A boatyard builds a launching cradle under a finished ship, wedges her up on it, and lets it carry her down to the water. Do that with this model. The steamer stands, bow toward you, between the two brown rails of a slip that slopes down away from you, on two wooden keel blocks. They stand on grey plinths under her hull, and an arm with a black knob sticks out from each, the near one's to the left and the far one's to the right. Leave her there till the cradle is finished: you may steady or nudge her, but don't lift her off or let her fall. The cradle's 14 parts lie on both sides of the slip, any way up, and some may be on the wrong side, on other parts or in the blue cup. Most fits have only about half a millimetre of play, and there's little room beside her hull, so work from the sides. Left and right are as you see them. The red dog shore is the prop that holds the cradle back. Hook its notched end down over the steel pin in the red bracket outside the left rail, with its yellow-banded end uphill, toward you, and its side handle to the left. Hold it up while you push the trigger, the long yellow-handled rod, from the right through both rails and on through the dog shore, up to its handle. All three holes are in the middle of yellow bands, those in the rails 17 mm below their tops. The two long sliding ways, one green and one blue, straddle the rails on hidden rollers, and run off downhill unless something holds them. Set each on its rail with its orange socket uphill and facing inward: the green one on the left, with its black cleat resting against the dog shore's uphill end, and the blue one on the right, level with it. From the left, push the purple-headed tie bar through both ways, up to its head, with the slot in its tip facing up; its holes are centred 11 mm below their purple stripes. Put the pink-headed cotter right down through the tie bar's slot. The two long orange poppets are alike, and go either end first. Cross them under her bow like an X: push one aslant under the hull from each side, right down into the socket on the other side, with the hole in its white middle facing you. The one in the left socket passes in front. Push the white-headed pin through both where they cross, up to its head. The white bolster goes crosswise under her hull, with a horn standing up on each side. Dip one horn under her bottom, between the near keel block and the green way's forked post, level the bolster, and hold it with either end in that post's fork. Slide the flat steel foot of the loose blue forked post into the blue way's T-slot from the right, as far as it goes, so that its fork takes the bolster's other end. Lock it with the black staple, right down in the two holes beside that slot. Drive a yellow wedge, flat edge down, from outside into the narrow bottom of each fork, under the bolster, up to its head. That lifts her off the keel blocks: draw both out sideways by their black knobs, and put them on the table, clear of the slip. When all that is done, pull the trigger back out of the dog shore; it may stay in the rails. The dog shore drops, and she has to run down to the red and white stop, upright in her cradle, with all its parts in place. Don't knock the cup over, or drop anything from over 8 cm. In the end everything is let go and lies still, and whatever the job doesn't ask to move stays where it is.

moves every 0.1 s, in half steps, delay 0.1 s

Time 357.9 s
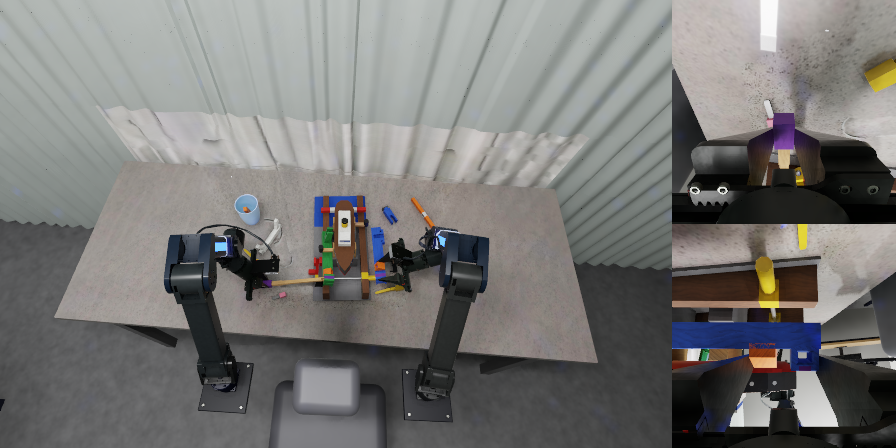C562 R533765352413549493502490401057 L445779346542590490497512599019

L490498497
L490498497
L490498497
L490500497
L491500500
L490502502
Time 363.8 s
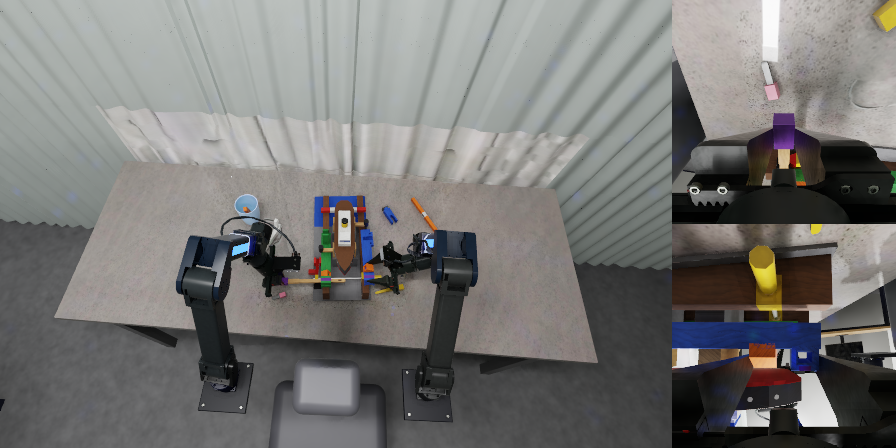C562 R524769352409541494502490401057 L459776347534593489499512599020

R490508506 L511502501
R492510507 L504502502
R495508504
R496504503
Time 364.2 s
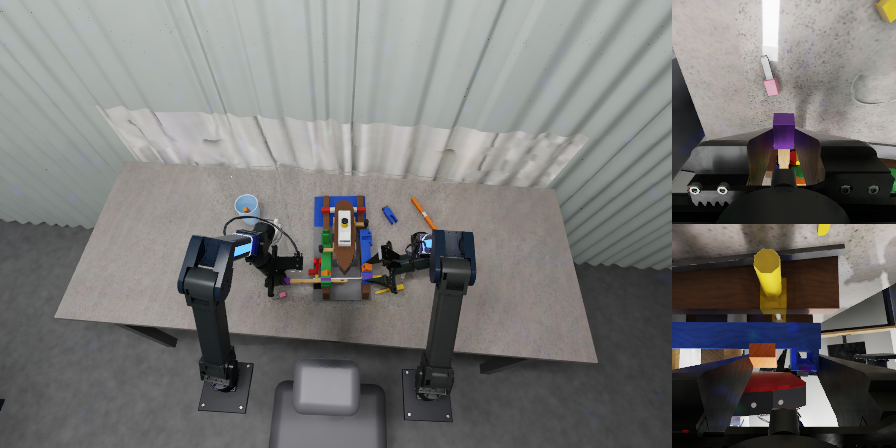C562 R523771353409542495501489401057 L460776347534593489499512599020

hold
hold
hold
hold
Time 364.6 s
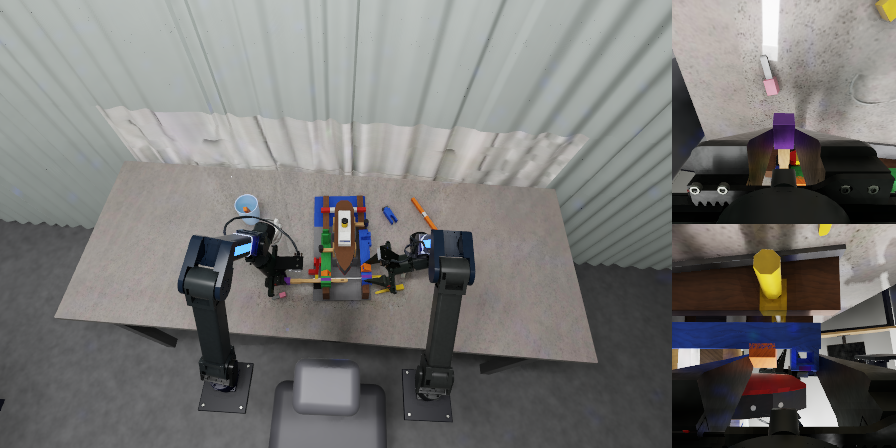C562 R522771353409542495501489401057 L460776347534593489499512599020

R499504502501500503490 L507502499
R500510500500500504490 L514502499
R500514500 L521502500498500499490
R498514499502500505490 L522502501
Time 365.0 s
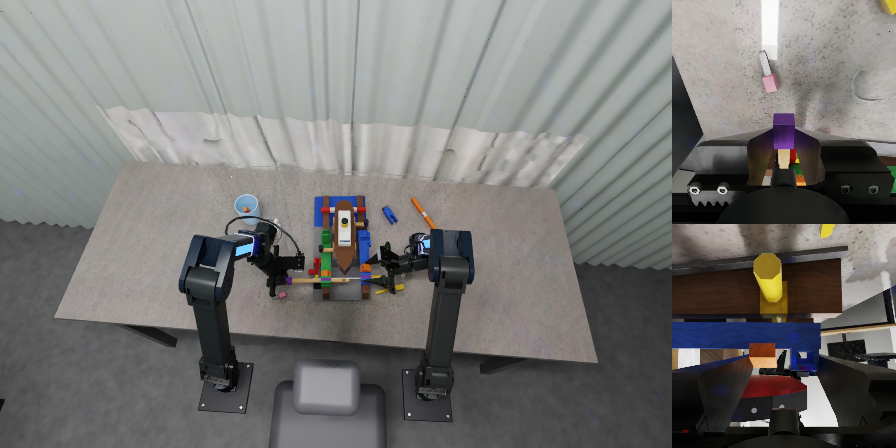C562 R522772353408540495501489401057 L462776348534593489499512599020

R500512500 L519502499
R500512500 L517500498
R500510500 L514500499
R500512500 L513502500
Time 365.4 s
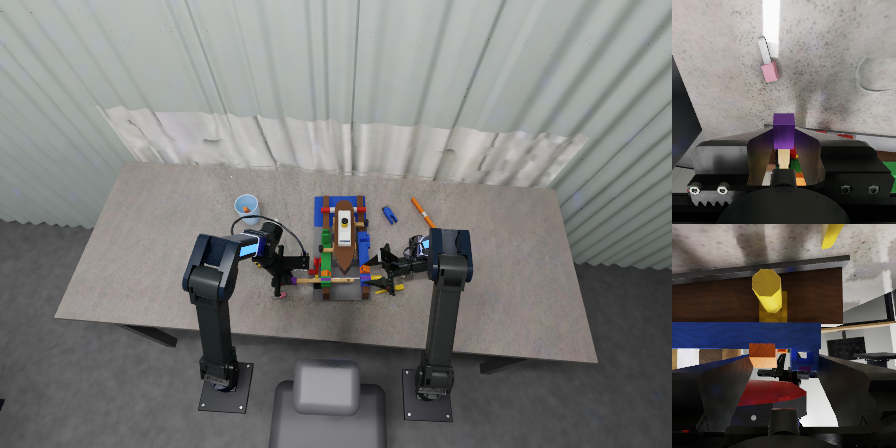C562 R522775353408538495501489401057 L466776347535593488499513599020

R501514498 L515502501
R501516498 L513502500
R501510498 L507502499
R502508496
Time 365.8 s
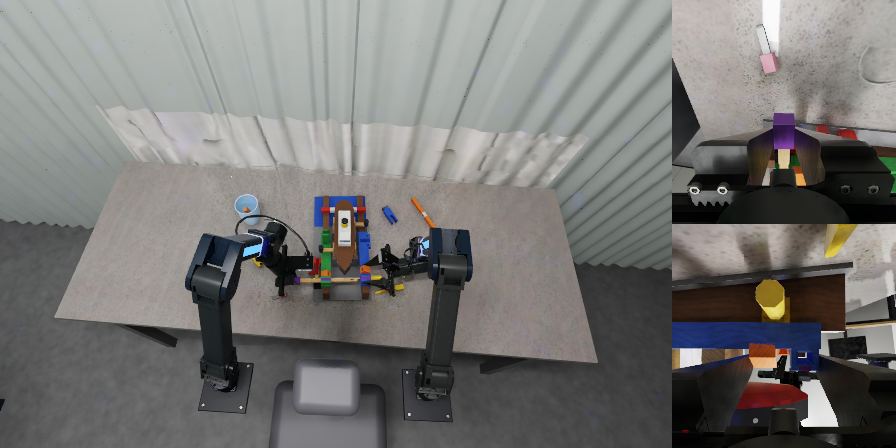C562 R522776353407537496500490401057 L468776348535593488499513599020

R502508496
R502508496
R502508496
R501508498
R501508498
R504508497
R504508497
R502508496
R501508498
R501506498
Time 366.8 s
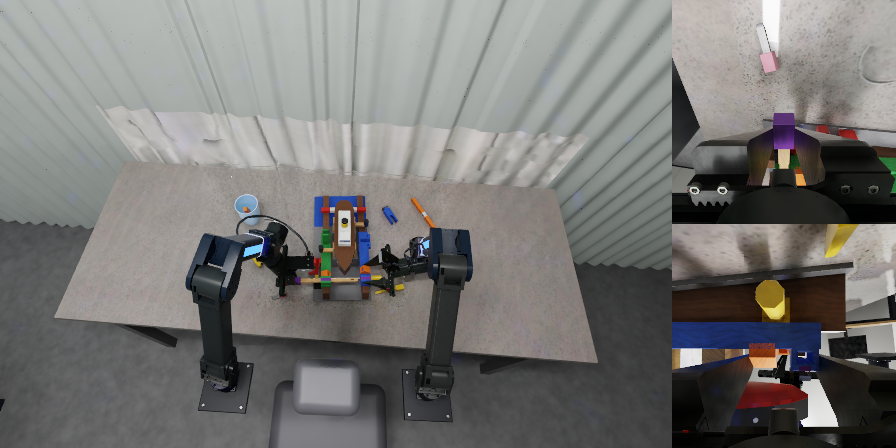C562 R522776353407536496500490401057 L468776348535593488499513599020

R504506497
R502506496
R501504498
R501504498
R501504498
R501504498
R501504498
R501504498
R501504498
R501504498
hold
R501504498
R501504498 L505500498500498500490
L510500498
R501504498 L514500499
R501504498 L516500500
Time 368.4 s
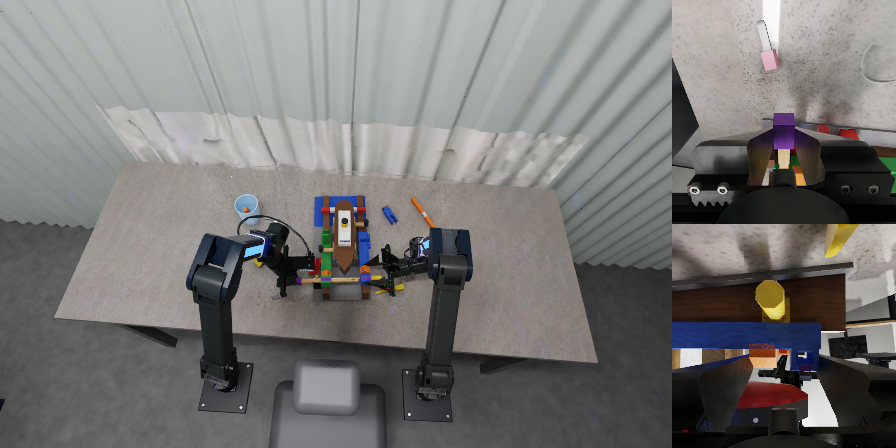C562 R522776353407536496500490401057 L469777347535593488499513599020

R501504498 L518500500
R501504498 L515500501
R501504498 L512500499
R501504498 L512500499
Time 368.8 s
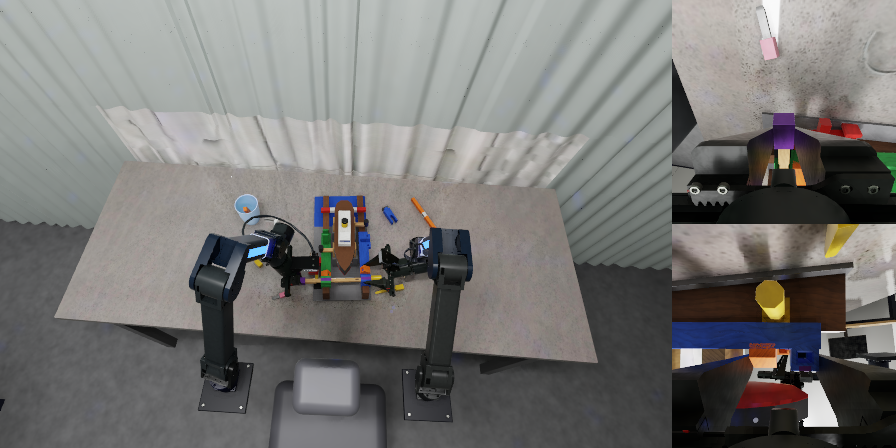C562 R522776353407536496500490401057 L472777348534593489498513599020

R501504498 L516500500
R501504498 L512500499
L505500498
R501504498
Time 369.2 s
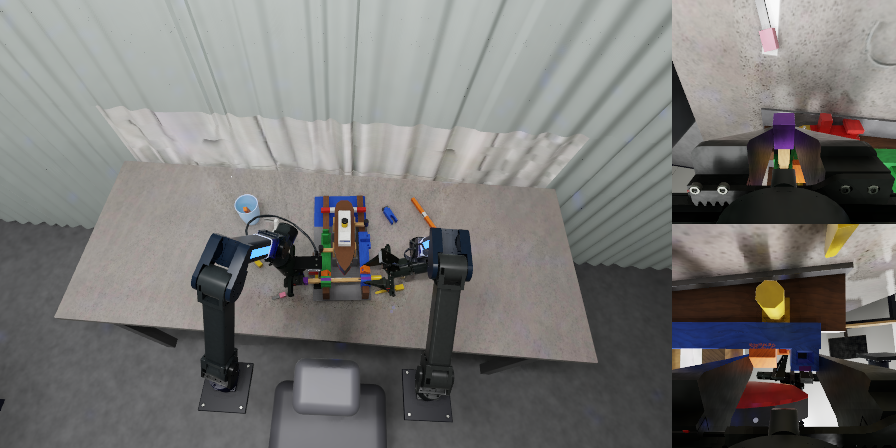C562 R522776353407536496500490401057 L474777348534593489498513599020

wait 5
R501504498
R501504498
hold
R501504498
hold
hold
L506500501
L515500501
R501504498499498497514 L520500501
R501504498499498497513 L520500501
R501502498499500497511 L519500499
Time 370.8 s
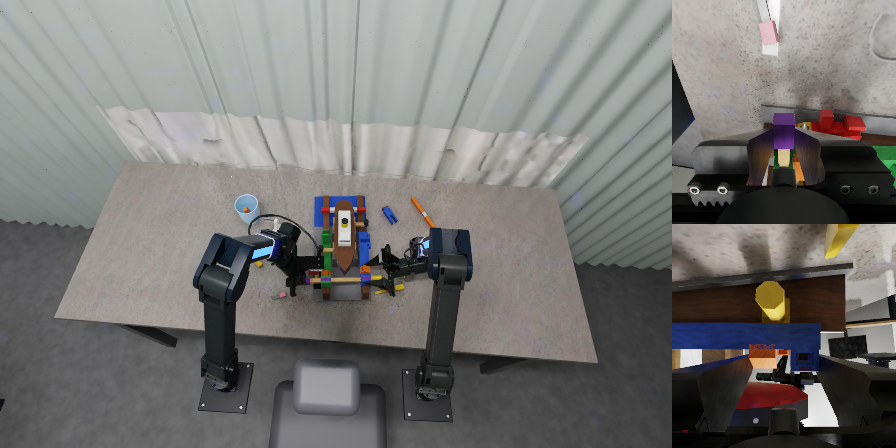C562 R522776353407537496501490400063 L476776348534593488498513599020

R501494503 L522500501
R501494503 L528500499
R499494502 L533500502
R499494502 L531500501500500491490
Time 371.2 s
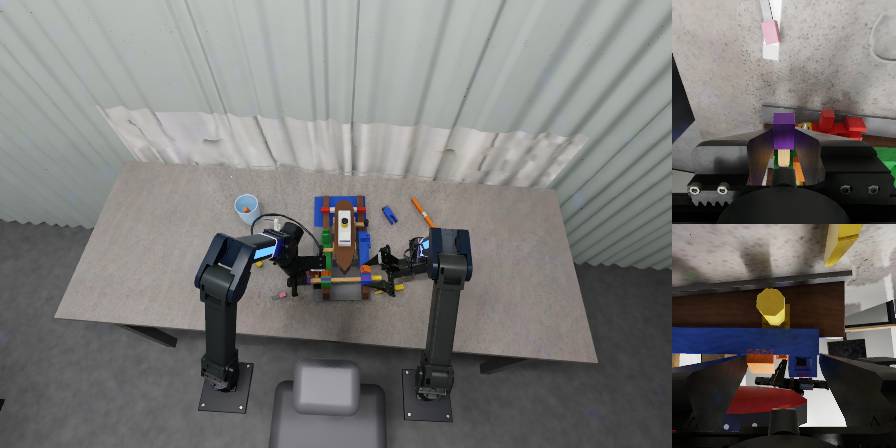C562 R522777353408538496501491400068 L476776347531594488497513599020

R500496500 L531500501501500489490
R500496500 L531500501499500488490
R498496499 L530500503499500488490
R498496499 L531500501499500488490
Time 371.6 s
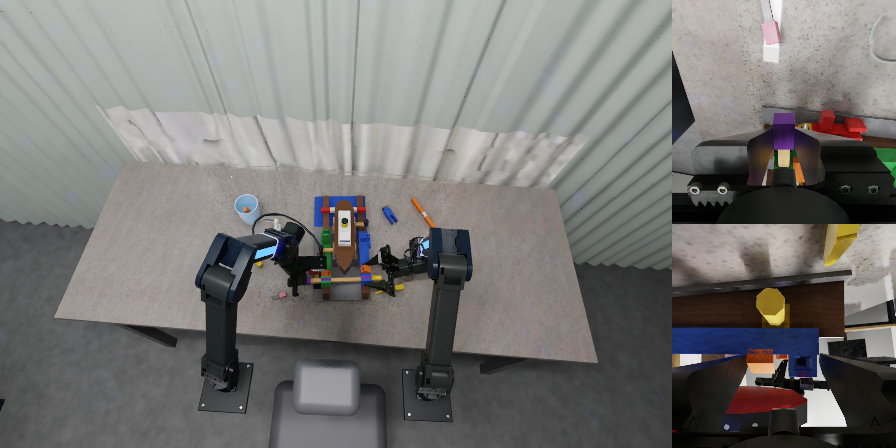C562 R522777353408538496501490400068 L476776347530595488497514599020

L531500501501500489490
L531500501502500488490
L531500501502500488490
L531500501500500487490
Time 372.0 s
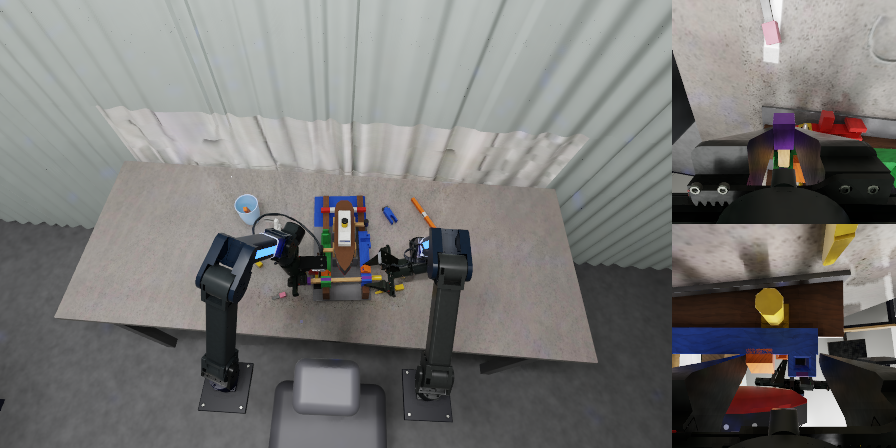C562 R522777353408538496501490400069 L476776347529595488497514599020

L531500501499500488490
L531500501499500488490
L531500501499500488490
L531500501500500487490
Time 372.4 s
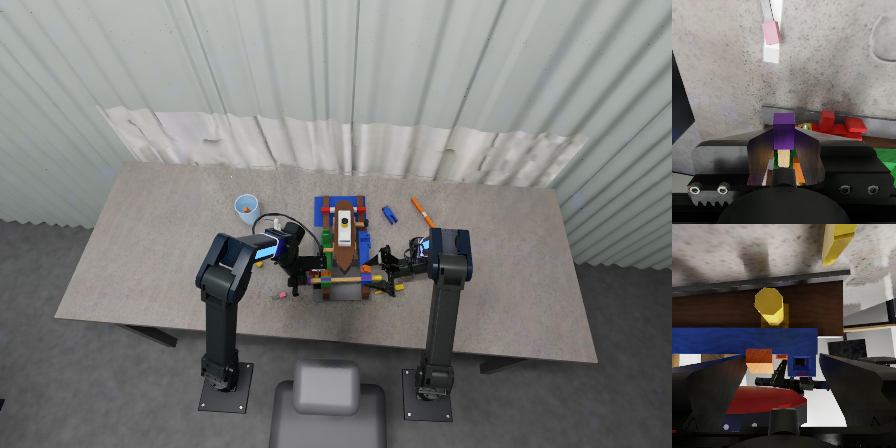C562 R522777353408539496501490401069 L476776347529595488497514599019

L531500501500500487490
L529500502500500487508
L528500503500500487500
L528500503500500487500
L528500503502502488500
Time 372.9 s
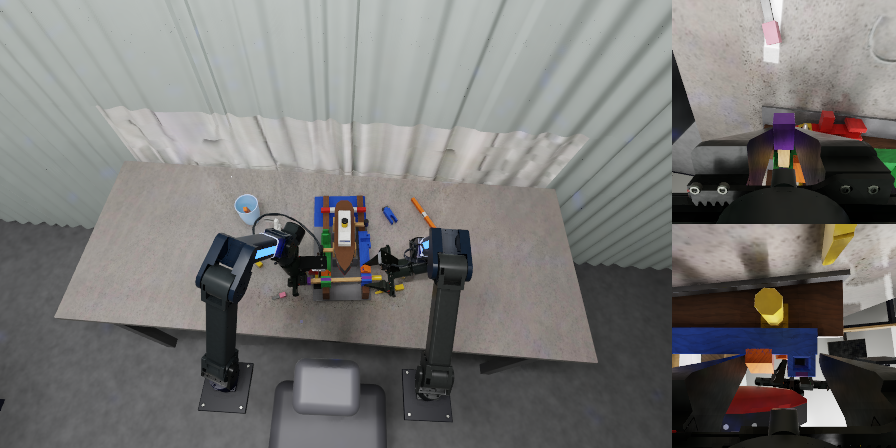C562 R522777353408538496501490401069 L476777347529595488496514599020

L528500503502502488500
L528500503500502487500
L528500503500502487500
L528498503502502488500
L528498503502502488500
L528498503502502488500
L528498503502502488500
L528498503502502488500
L528498503502502488500
L526498502502502488500
L526498502502502488500
L528498503502502488500
L526498502499502488500
L519496503499502488500
L512496502501502489500
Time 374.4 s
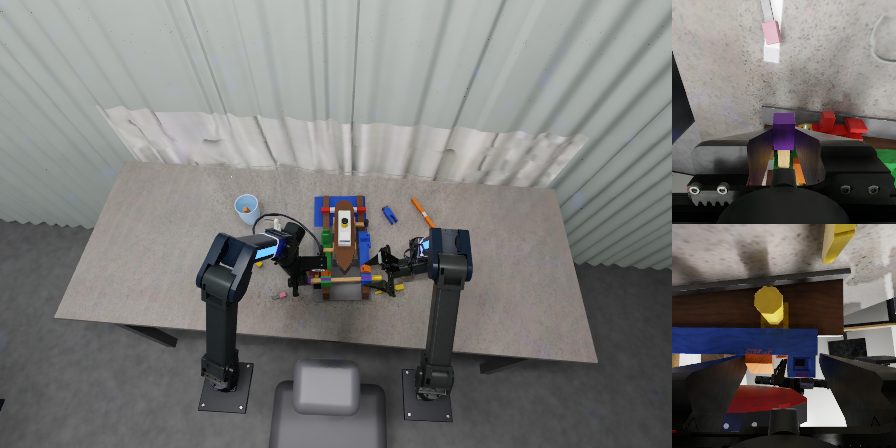C562 R522777353408538496501490401069 L476777347529595488496514599020

L508496502502500488500
L502494501501500489500
L502494501500502491500
L502496501
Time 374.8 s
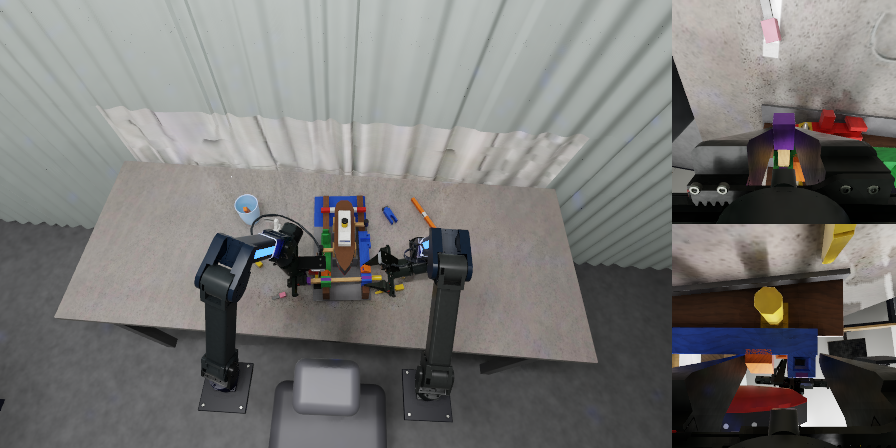C562 R522777353408538495501490401069 L477777347533594488497514599020

L508496502
L514496503
L520496501
L524496502
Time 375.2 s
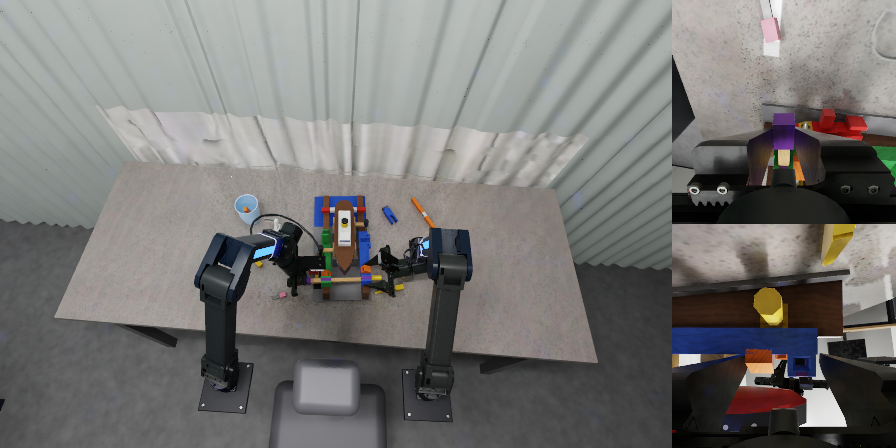C562 R522777353408539495501490401069 L477777347533594488497514599020

L524496502
L531496501499500493500
L536494501500500491500
L538494502501500489500
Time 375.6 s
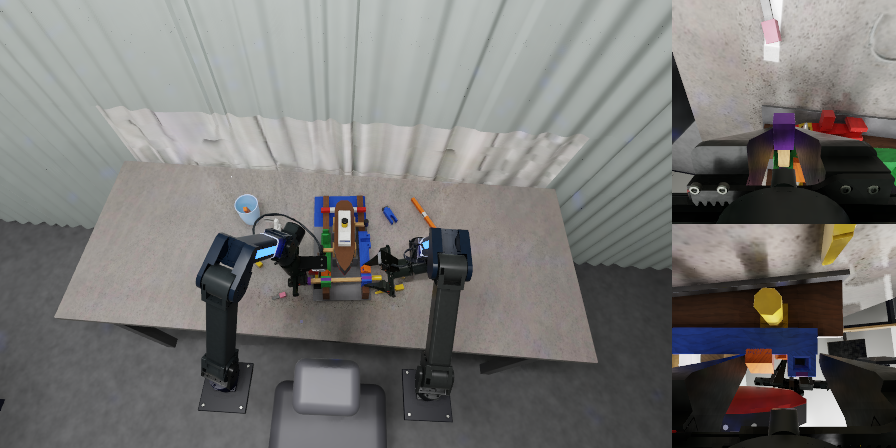C562 R522777353408539495501490401069 L477777347529595488497514599020

L536494501500500487500
L536494501501502485500
L536494501501502485500
L535494503501502485500
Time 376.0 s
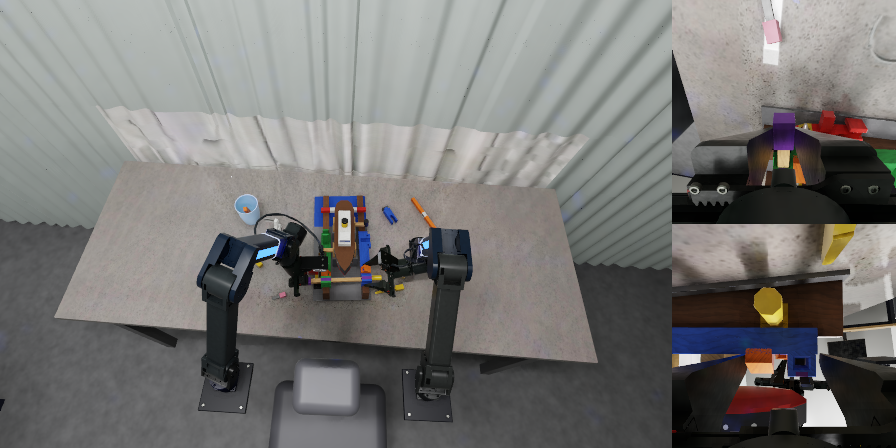C562 R522777353408538495501490401069 L477777347528595488496514599020

L535494503501502485500
L535494503501502485500
L535494503500502484500
L535494503500502484500
L535494503501502485500
L535494503501502485500
L533494502501502485500
L533494502501502485500
L535494503501502485500
L529494502501502485500
L523494503503502486500
L517494502504502484500
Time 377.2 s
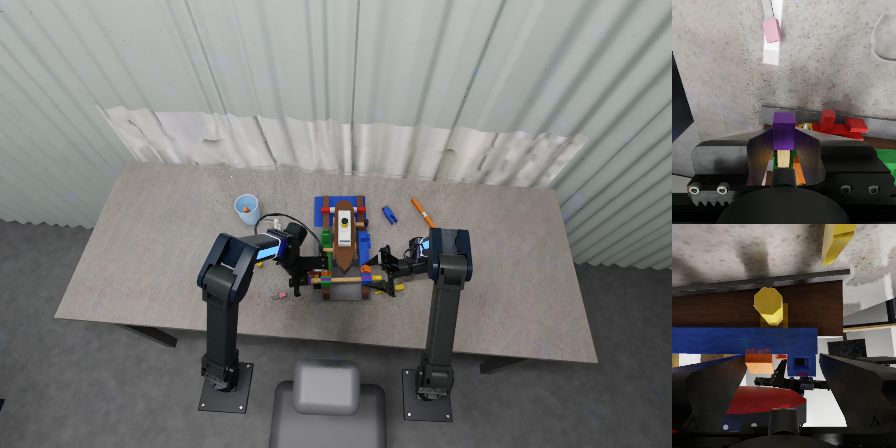C562 R522777353408538495501490401069 L477777347528595488496513599020

L512496502503502486500
L508496502502502488500
L503496504503502490500
L496496503504502493500
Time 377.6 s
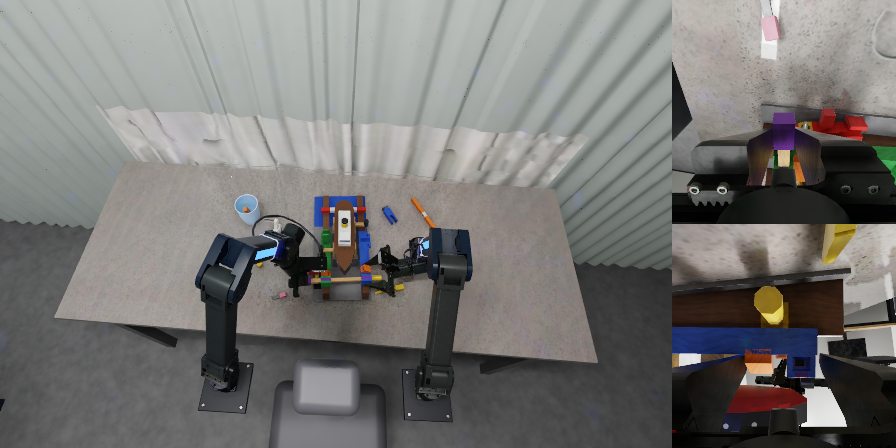C562 R522777353408538496501490401069 L477777347532594489496512599020

L492498502505502496500
L492498502
L495496504
L503496504
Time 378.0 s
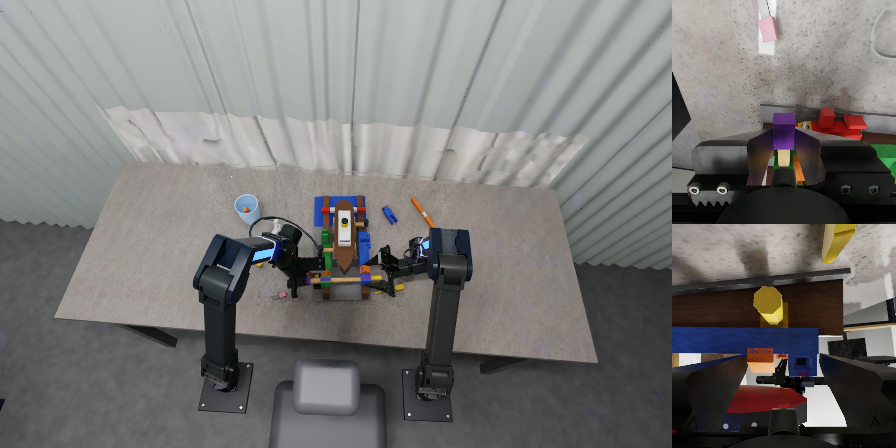C562 R522777353408538496501490401069 L477777347534594491497511599020

L510496503
L516496504
L519498503
L512498502
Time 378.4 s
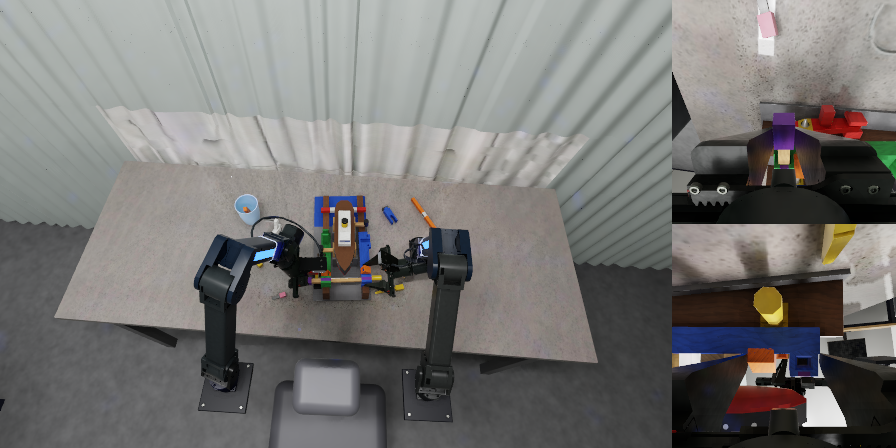C562 R522777353408538496501490401069 L478777347534594491498510599020

L511498501
L512498502
L512500502
L508500502
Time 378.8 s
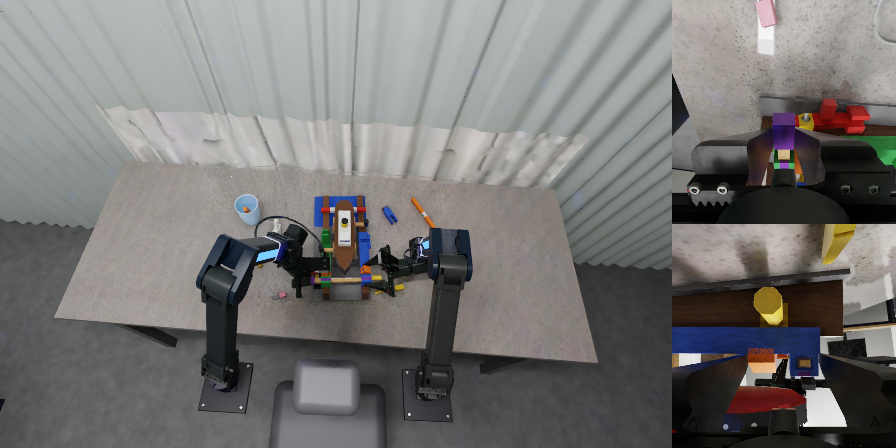C562 R522777353408538496501490401069 L480777347534594491498510599020

hold
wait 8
L504498500
L511498501
L513498500
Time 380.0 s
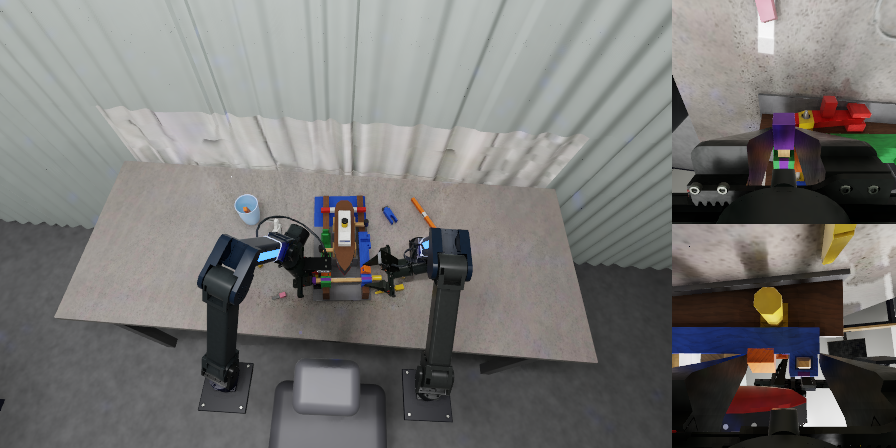C562 R522777353408538496501490401069 L481777348534594491498510599020

L515498501
L515498501
L515498501
L515498501
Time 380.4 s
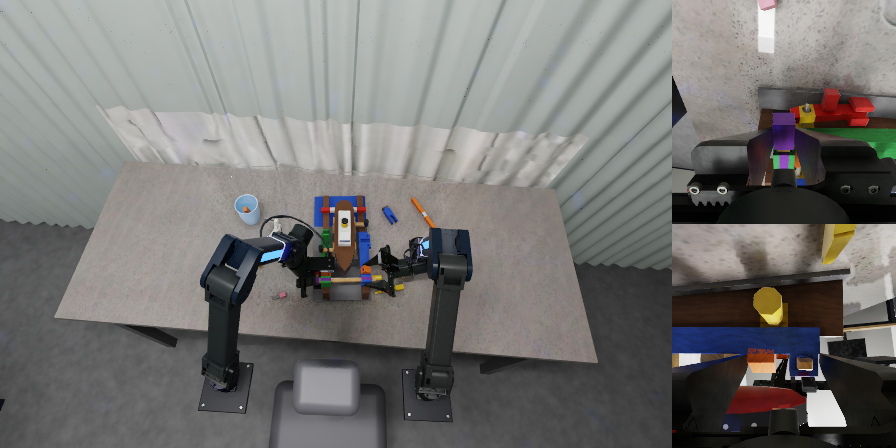C562 R522777353408538496501490401069 L484777348534594491498510599020

L515498501
L511498501
L509498500
L509498500
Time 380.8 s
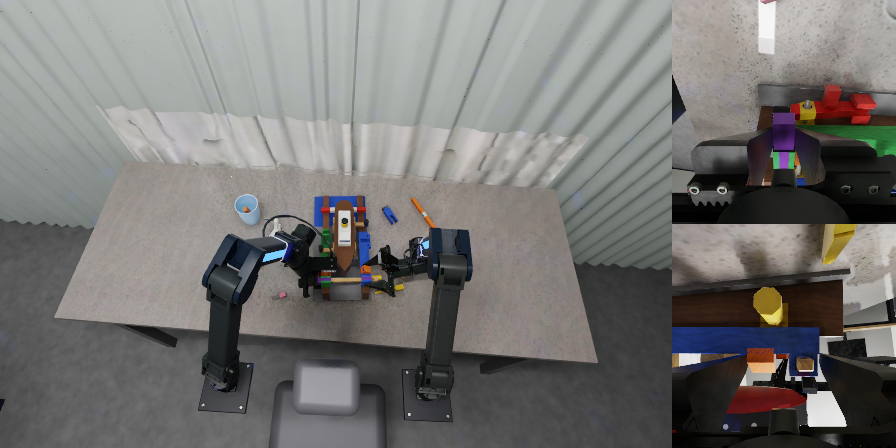C562 R522777353408538496501490401069 L485777348533594491498511599020

L509498500
L509498500
L509498500
L509498500
L508498502
L508498502
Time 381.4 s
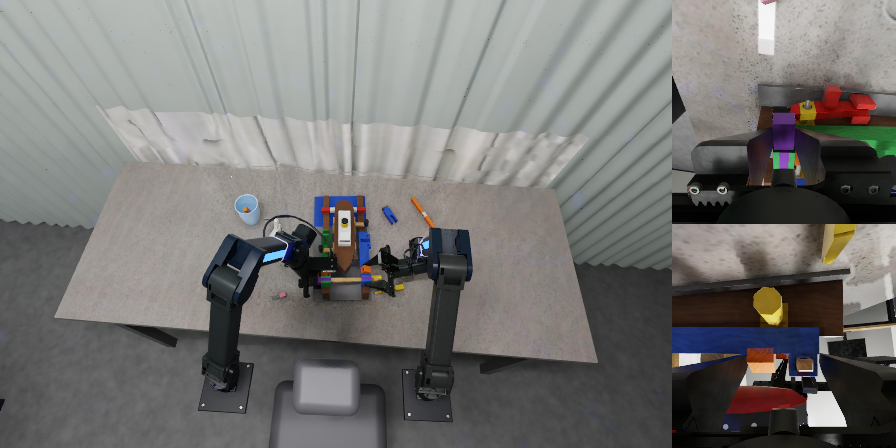C562 R522777353408538496501490401069 L485777348533594491497510599020

L508498502
L508498502
L508498502
L506498501
L506498501
L504500500499500497514
L500504500499500497512
L484506500500498504507
L486504506
